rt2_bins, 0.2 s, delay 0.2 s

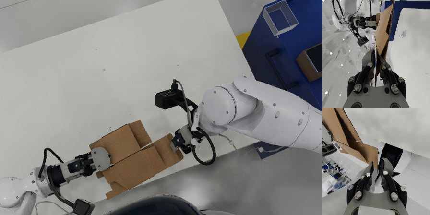R 322 -140 231, -4 48 -88, 6 -88 -48, 19. L 371 36 228, -6 -100 0, 0 0 -100, 2. Camera 203 -40 1126, 25 -11 -96, -42 -91 0

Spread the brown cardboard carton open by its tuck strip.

0 128 128 127 128 128 128 217 128 128 128 128 128 128 255
